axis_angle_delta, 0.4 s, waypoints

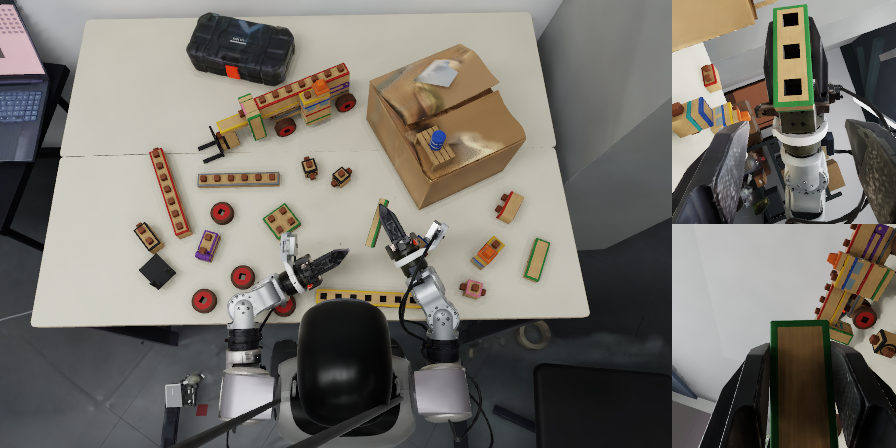R 330 -86 173, 88 44 17, 28 -20 -94, 31. L 256 -6 139, 41 -88 25, -35 10 93, 55. Camera 14 3 1034, 32 0 -95, -2 -100 -1

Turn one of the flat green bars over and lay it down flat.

right position: -0.4 1.7 0.0; rotation: 0.68 -0.55 0.49 6.5; gripper: 0.0
left gripper: 5.6
